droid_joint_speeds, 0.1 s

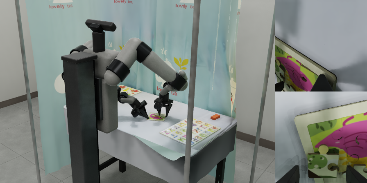R joints -40 34 -52 -90 -62 -63 -64, 405 -93 24, -1 0 -100, -26 97 1, 44. L joints -9 51 -60 -127 -71 5 -36, 326 -35 13, 37 -55 -75, -40 63 -67, 0. Camera -1057 -1129 822, 72 61 -34, 65 -76 0

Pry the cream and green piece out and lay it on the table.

[0.03, -0.02, 0.01, 0.02, -0.09, 0.00, 0.06, 0.51, -0.02, 0.00, 0.01, 0.02, 0.02, -0.06, 0.01, 1.00]
